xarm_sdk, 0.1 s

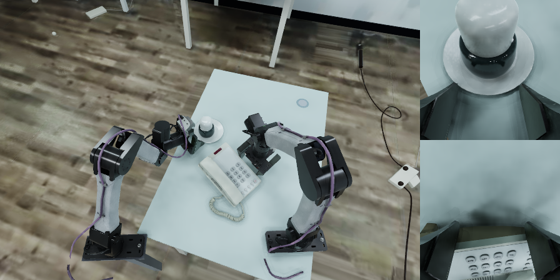R 294 -189 27, 17 -3 -99, -76 -64 -11, 87. L 445 29 18, 54 -80 -26, -83 -56 0, 81. Camera -144 -31 905, 54 0 -84, -3 -100 -2
right.set_servo_cartesian([293.6, -189.0, 27.4, -173.7, -7.4, -51.1])
right.set_gripper_position(850)
left.set_servo_cartesian([444.7, 29.4, 17.9, -179.4, -74.7, -56.3])
left.set_gripper_position(788)

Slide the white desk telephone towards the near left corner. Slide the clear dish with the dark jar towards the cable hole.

right.set_servo_cartesian([241.1, -160.6, 27.9, -177.4, -0.9, -57.8])
left.set_servo_cartesian([444.8, 13.2, 5.0, -181.9, -73.1, -72.4])
left.set_gripper_position(779)
